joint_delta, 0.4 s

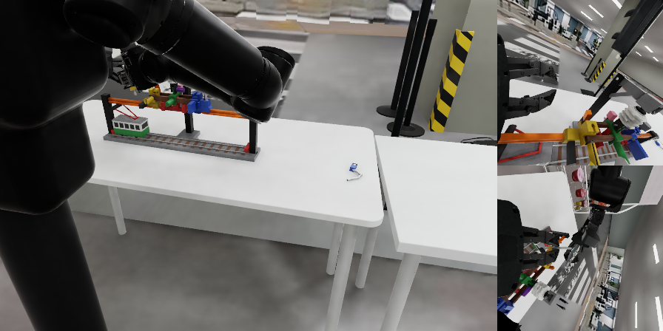R joints -44 -36 68 -117 -52 31 -27, 519 90 259, 73 61 -31, 68 -70 20, 6. L joints -51 42 -66 -74 4 2 -15, 702 157 206, 75 -52 -42, -58 -20 -79, 21. Camera -420 -484 559, 84 19 -50, 22 -98 1

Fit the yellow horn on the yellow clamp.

R587589482530562430280494 L496494501510502503498501
